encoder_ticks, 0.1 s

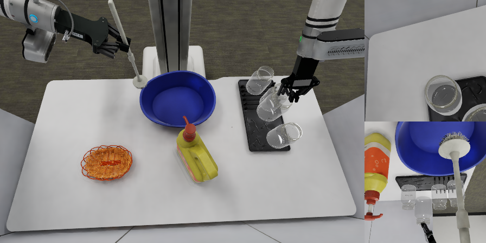R joints 19 75 -104 -78 128 74 91, 315 -109 328, 8 91 -41, -100 8 0, 15. L joints -40 -58 140 99 -50 -57 -49, 412 367 207, 43 16 -89, -8 -97 -21, 6. Camera 648 13 650, -36 3 -93, 4 100 2
2264,2897,863,1161,3503,2889,3082,15,1594,1392,3643,3172,1477,1401,1488,6

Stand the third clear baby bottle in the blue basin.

2261,2892,865,1158,3504,2890,3084,0,1592,1400,3640,3178,1473,1397,1488,0
